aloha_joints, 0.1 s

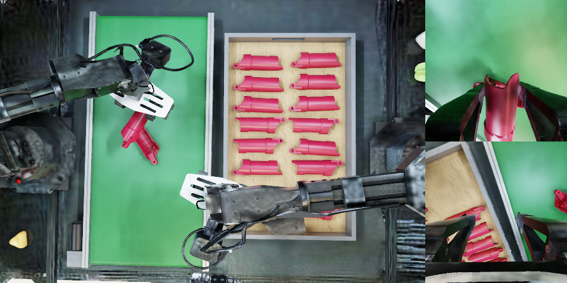R joints 8 19 -16 0 80 -62, -69 2 171, -1 9 -100, 33 94 8, 58. L joints 26 0 25 -8 68 -38, 104 176 106, -14 1 -99, -42 -91 5, 33. Camera 10 -1 885, 3 3 -100, 2 -100 -3
[0.450, 0.002, 0.445, -0.135, 1.189, -0.661, 0.51, 0.133, 0.331, -0.272, 0.000, 1.397, -1.082, 0.89]

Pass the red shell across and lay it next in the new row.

[0.405, 0.112, 0.296, -0.198, 1.328, -0.838, 0.00, 0.143, 0.315, -0.316, -0.001, 1.387, -1.220, 0.91]
